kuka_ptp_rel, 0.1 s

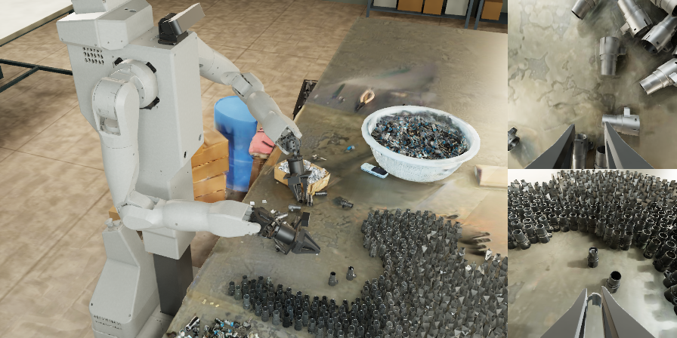R joints 3 -2 5 100 2 -32 5, 639 -157 105, 90 13 -41, 16 -99 2, 14. L joints 23 49 -50 -109 -7 46 45, 506 140 71, 31 -30 -91, -95 -20 -25, 29. Camera 899 -1446 1310, -29 77 -56, 94 35 0

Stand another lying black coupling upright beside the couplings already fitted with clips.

R: PTP_REL {A1 -0.31, A2 -0.02, A3 -0.06, A4 -0.47, A5 -0.05, A6 0.22, A7 0.01}
R: GRIP(10.5)
L: PTP_REL {A1 -0.88, A2 0.77, A3 0.67, A4 -0.84, A5 -1.88, A6 0.44, A7 0.88}
L: GRIP(27.9)
